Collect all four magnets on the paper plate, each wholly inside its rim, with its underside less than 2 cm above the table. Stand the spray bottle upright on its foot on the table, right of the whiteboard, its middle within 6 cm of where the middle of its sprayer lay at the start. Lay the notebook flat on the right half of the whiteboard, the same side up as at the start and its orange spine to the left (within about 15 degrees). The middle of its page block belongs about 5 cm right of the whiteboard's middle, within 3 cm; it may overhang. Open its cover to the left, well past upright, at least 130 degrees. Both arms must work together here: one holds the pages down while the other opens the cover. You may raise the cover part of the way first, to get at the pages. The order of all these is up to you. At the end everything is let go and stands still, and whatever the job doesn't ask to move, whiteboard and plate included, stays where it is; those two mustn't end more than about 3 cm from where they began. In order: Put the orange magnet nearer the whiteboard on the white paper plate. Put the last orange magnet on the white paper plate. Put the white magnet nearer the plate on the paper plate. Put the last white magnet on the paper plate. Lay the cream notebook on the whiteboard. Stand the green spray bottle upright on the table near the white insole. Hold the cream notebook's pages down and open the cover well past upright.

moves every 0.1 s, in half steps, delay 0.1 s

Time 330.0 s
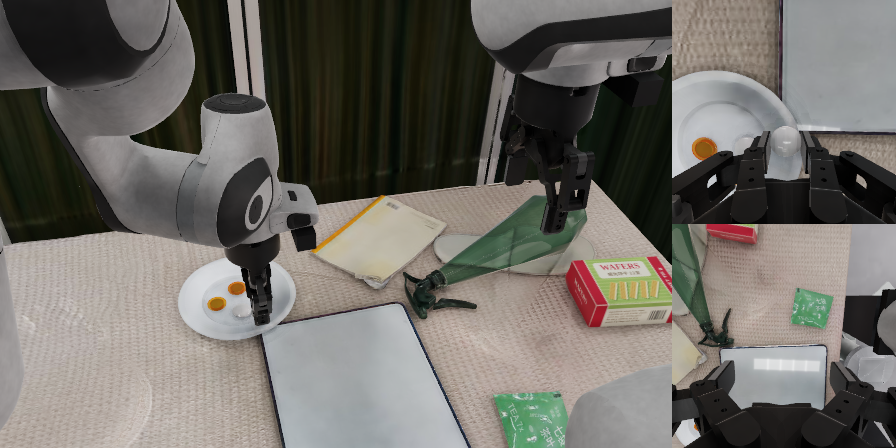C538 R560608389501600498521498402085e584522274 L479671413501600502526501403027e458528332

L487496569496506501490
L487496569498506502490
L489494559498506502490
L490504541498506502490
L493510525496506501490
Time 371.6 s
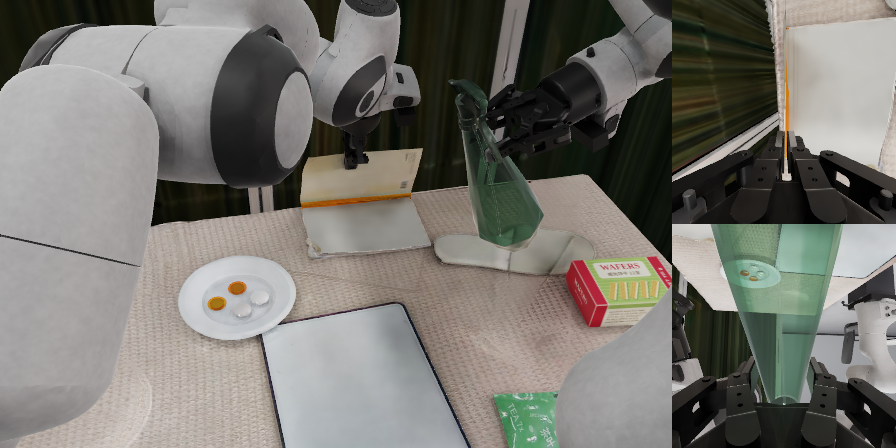C538 R555615434412532465537500407043e586532361 L512652481494594534515534407003e475558355

R490474469474494548490
R491484472474494548490
R493498472478494543490
R497506475479494537490
R498508477485492528490
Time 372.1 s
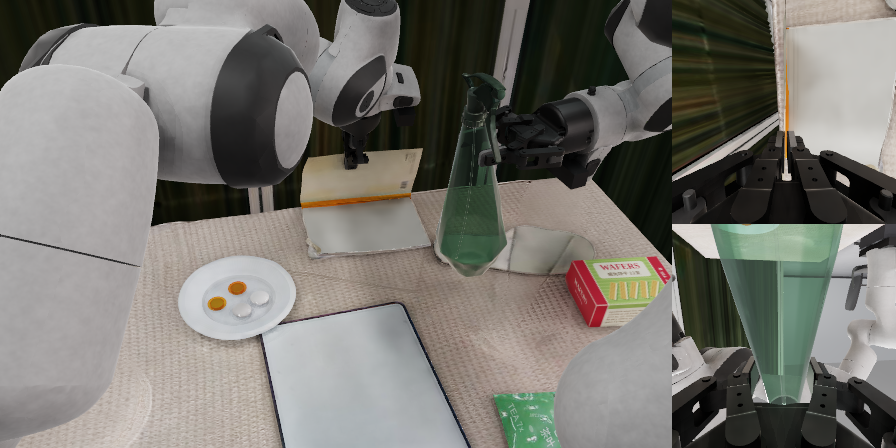C538 R552616432407500465535499407043e591541369 L512652481494594534515534407003e475558355

R501508482488492518490
R503504484494492511490
R505502485495490505490
R505488485495490503490
R505488485496490501490
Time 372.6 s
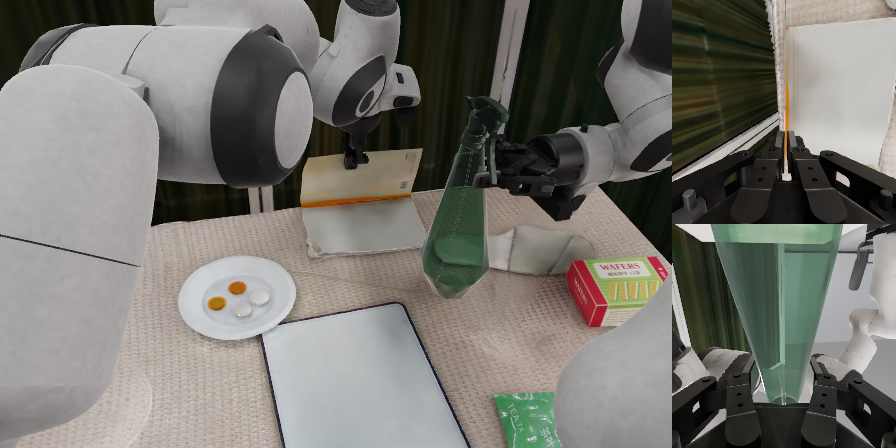C538 R552624431407489465535498406043e593548375 L512652481494594534515534407003e475558355

R505488483496490501490
R505488483496490501490
R505490483496490501490
R506494481496490499490
R506492481496490499490
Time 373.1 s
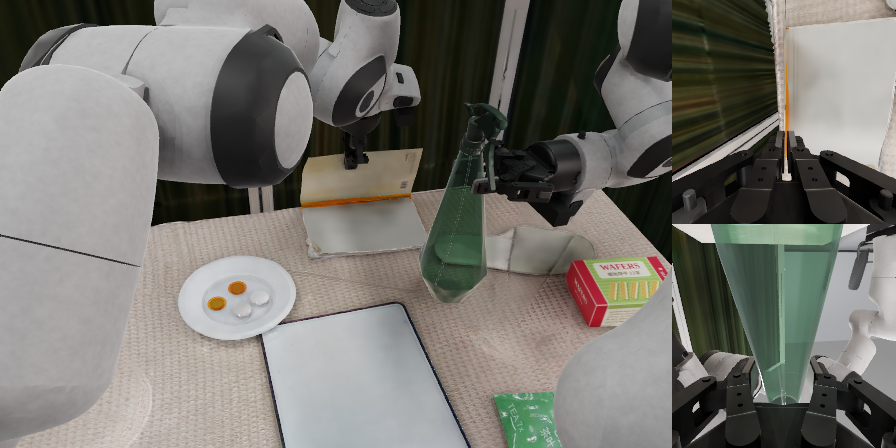C538 R552627432407489465535498406043e594550376 L512652481494594534515534407003e475558355

R504494480498490500490
R504498480498490500490
R504498480498490500490
R504498480498490500490
R504498480498490498490
R504498480498492498490
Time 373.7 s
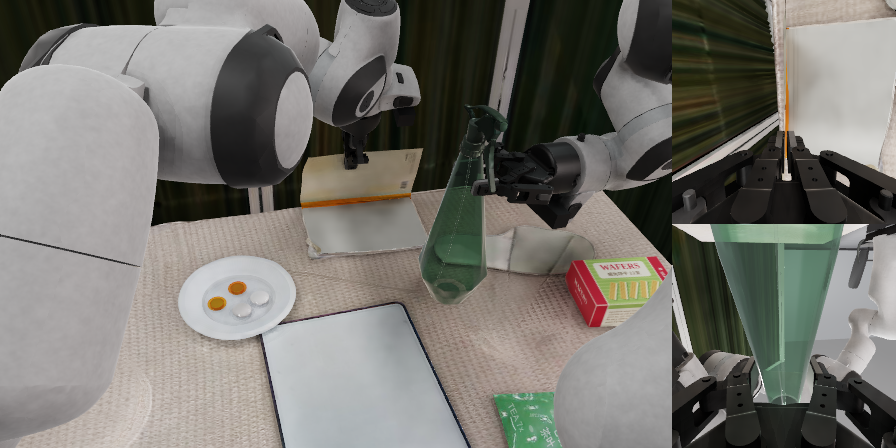C538 R552627432407488465535498406043e594551377 L512652481494594534515534407003e475558355

R503498482498492498490
R503498482496492497490
R503498486496494497490
R502498492496496497490
R501498496
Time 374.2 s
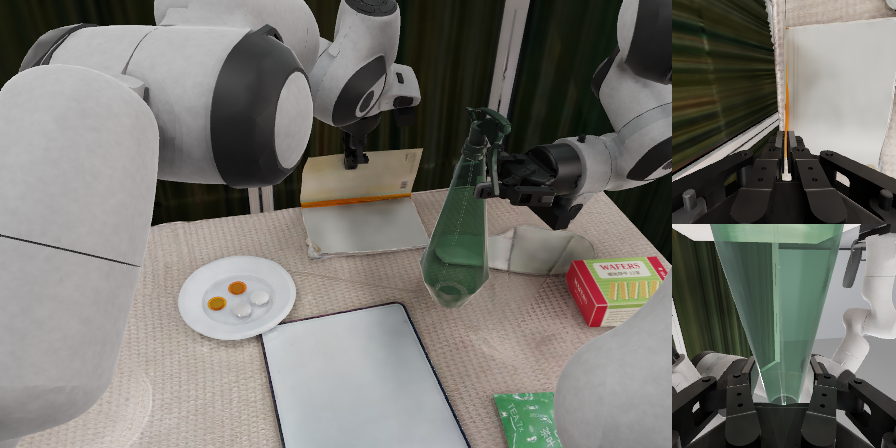C538 R552627430408488462538498408043e594551377 L512652481494594534515534407003e475558355

hold
hold
hold
hold
hold
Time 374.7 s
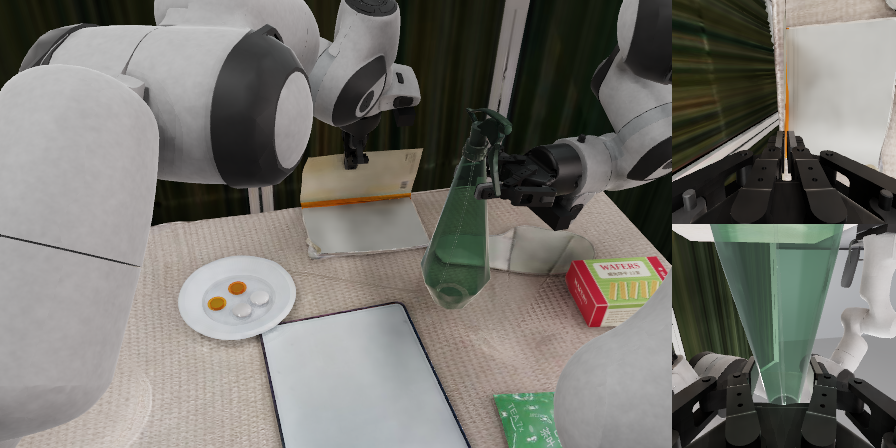C538 R552627429408488462539498408043e594551377 L512652481494594534515534407003e475558355

hold
hold
hold
hold
R500498500500500498540
R500498500500500500540
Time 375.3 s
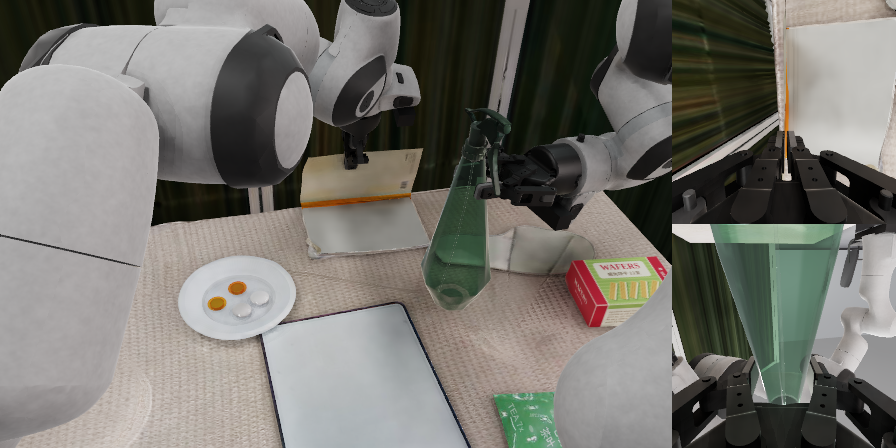C538 R552627429409488462539497408043e594551377 L512652481494594534515534407003e475558355

R500498500500500500540
R500496500502502500534
R498496502502502500522
R498496502502500500510
R498494502
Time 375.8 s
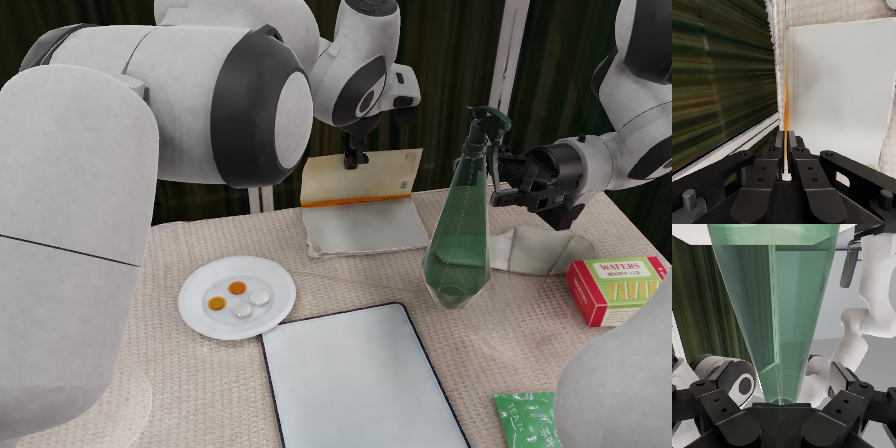C538 R552627429408488461539496408085e594551377 L512652481494594533515534407003e475558355

R498496502
R498496502
R498496502
R498496502
R498496500
R498496500
R526500511 L504480501497498507497
R555506523 L510458502491496515497
R555508521 L511456504493496515497
R576514527 L517442507492492519497
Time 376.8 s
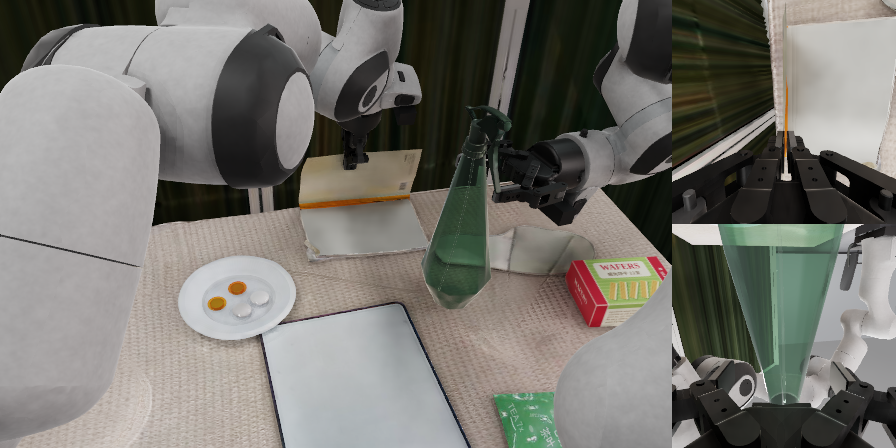C538 R554626431408490462539498408085e595551377 L512652479491595529515531406003e476558355

R588520531495500503500 L522430514496490520497
R571522524493498505500 L518436522501490516497
R568526515494498501500 L515432517503484517497
R566528505497496495500 L506430509503474517497
R557526480501498486500 L497432493503464515497
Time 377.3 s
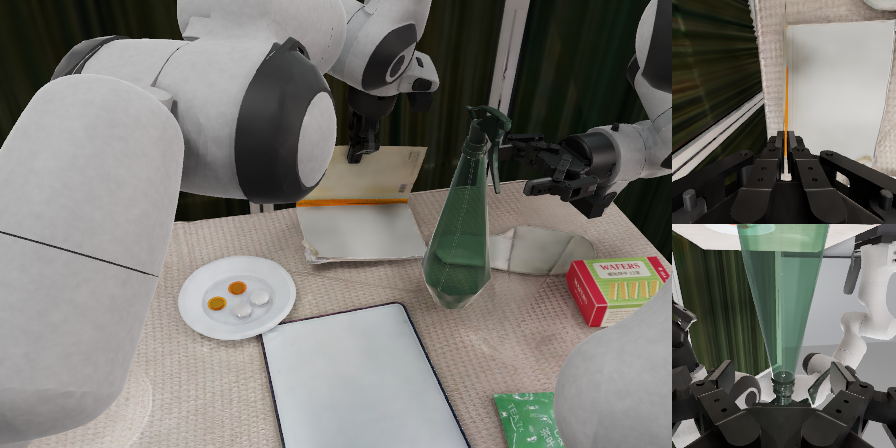C538 R566627435407492464537498407085e600555377 L514646476481596520517523404003e480560355

R550520461504498478500 L491430482503458515497
R540516440508502471500 L485436473504454511497
R528512426513506466500 L479442463504452509497
R519504412515508462500 L472446454505452505497
R511500400515508462500 L468448443504450501497
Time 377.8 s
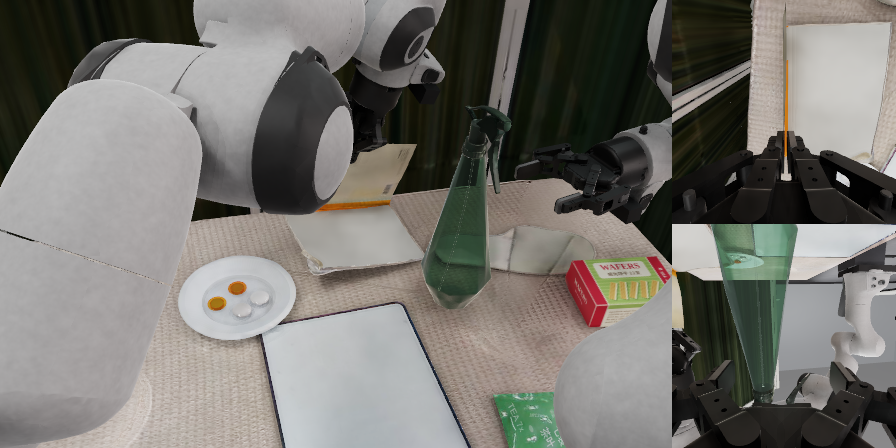C538 R575632430407505463537496407085e601552375 L511642470471595510535520409003e483561354

R506500395515508462500 L467450430504450499497
R504502393515508462500 L467452418504448499497
R502506394515510462500 L471452409504448499497
R504508395515510462500 L476454402504448501497
R497510402515510464500 L482456395506448501497
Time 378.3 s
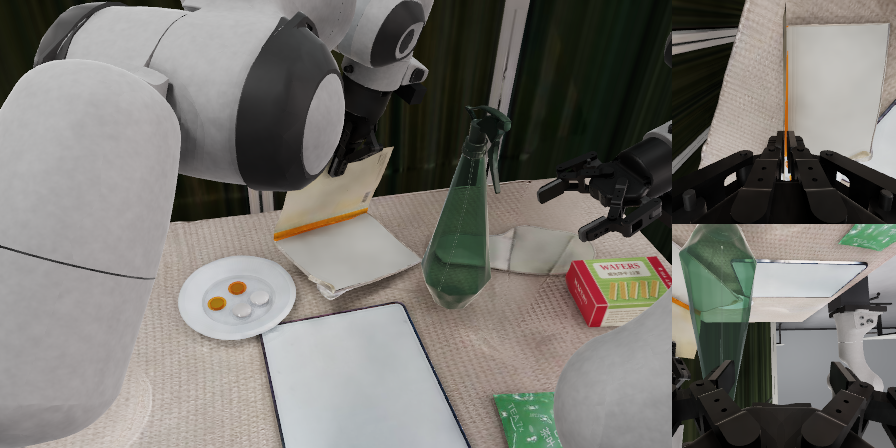C538 R580633414412535468533496406085e593532359 L505641457470595498562518424003e481552350

R489512408515508466500 L486458391506448501497
R474516422514508468500 L493460391508450502497
R464522432512506468500 L494462391510450500497
R467516449508506477500 L497462420510462500497
R462518454506506477500 L501466423513464498497
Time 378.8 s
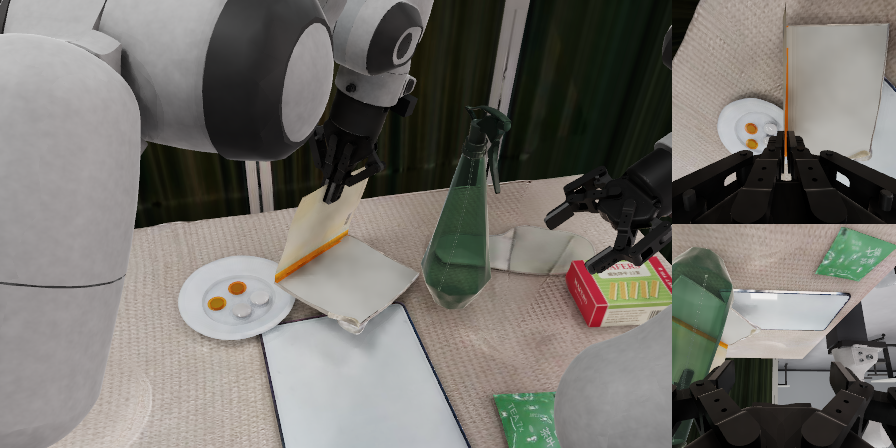C538 R578636403421556475529499404085e588520340 L503640438470595487581518445003e479540341

R459522460507508475500 L503468423515462497497
R466522467504508478500 L504472438515466497497
R460522464504506480500 L507474430515464497497
R456524463504506480500 L513474423517462497497
R466522467501506482500 L512474435517466497497
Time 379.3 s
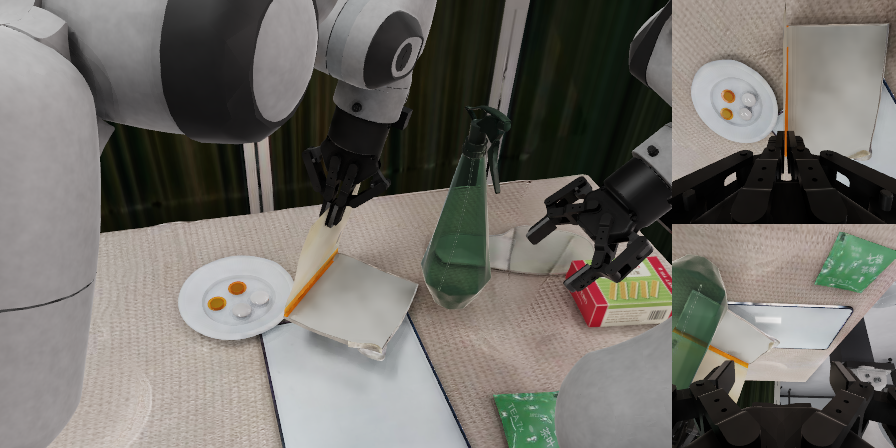C538 R572639399428567480527501404085e584516330 L504640424473595484590520462003e477533333

R460526466501506484500 L516476428517464497497
R455530467501506486500 L521476423517462497497
R461528472502506490500 L519476434515466497497
R454532473501508494500 L524478429517464497497
R448536476500508498500 L528480426517462495497
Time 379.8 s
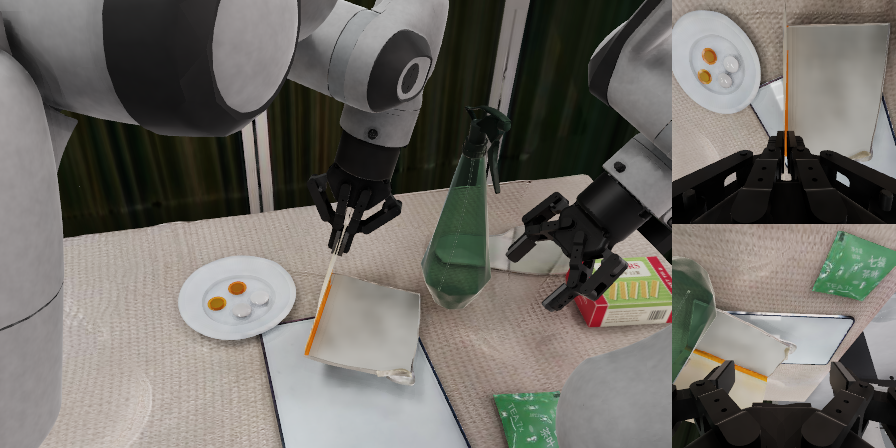C538 R567644396435574482528501404085e582515324 L507641412475595482595522479003e476527326

R455532479498508500500 L524480437517466495497
R451536478498508500500 L530480430515464495497
R449542480498508502500 L536482428515462497497
R454540483498508502500 L532480439515466497497
R451550480498506502500 L535484435517466497497
